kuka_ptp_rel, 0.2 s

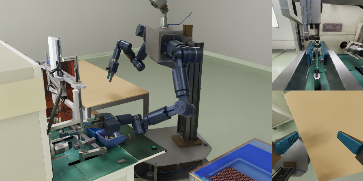R joints 109 -65 58 130 25 -115 -134, 380 -422 121, 31 2 -95, 0 -100 -2, 92. L joints -93 -54 136 -82 86 61 -129, 672 545 195, 95 28 10, 29 -96 1, 16. Torso joints 540. Base. Camera 792 2012 917, -24 -91 -34, -97 25 0

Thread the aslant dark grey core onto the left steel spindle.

L: PTP_REL {A1 -1.25, A2 -0.68, A3 -0.06, A4 1.86, A5 0.57, A6 -0.38, A7 -0.81}
L: GRIP(12.1)
